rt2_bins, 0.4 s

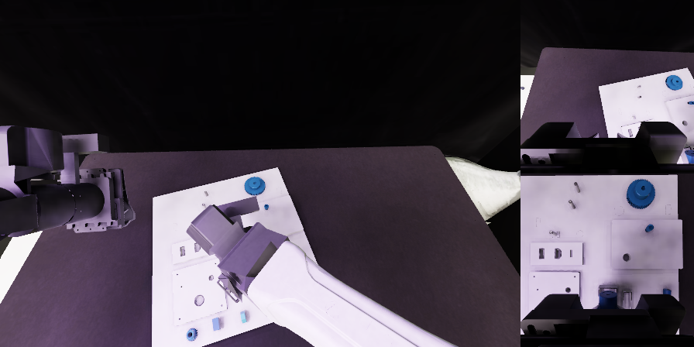R 268 10 57, 35 8 -93, 20 -98 -1, 29. L 368 250 167, 58 0 -82, -1 -100 -1, 33. Camera 166 -20 565, 58 -2 -81, -7 -100 -3

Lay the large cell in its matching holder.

0 127 127 121 125 131 128 191 128 128 128 128 128 128 144
